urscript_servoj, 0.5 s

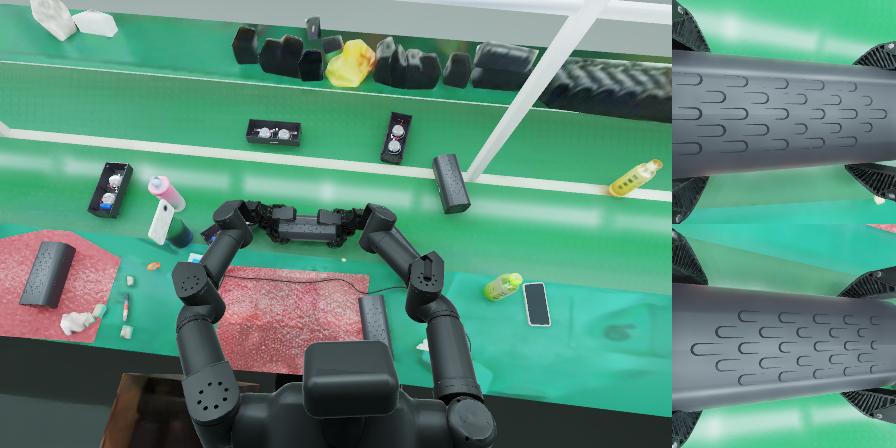R joints 112 -178 -90 -35 -24 15 45, 589 69 33, 13 47 -87, 99 0 15, 93. L joints -63 31 -75 -45 6 0 -57, 588 215 35, 14 -40 -91, -99 0 -16, 93. Camera 79 12 1280, 39 2 -92, 5 -100 0
servoj([1.9520, -3.1112, -1.5762, -0.6055, -0.4214, 0.2557, 0.7857]) # right
rq_move(36) # right
servoj([-1.0918, 0.5431, -1.3048, -0.7882, 0.0973, 0.0023, -1.0034]) # left
rq_move(36) # left

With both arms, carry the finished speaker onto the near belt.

servoj([1.9552, -3.1119, -1.5792, -0.6076, -0.4242, 0.2585, 0.7767]) # right
rq_move(0) # right
servoj([-1.0854, 0.5487, -1.3056, -0.8008, 0.0983, 0.0053, -0.9957]) # left
rq_move(1) # left
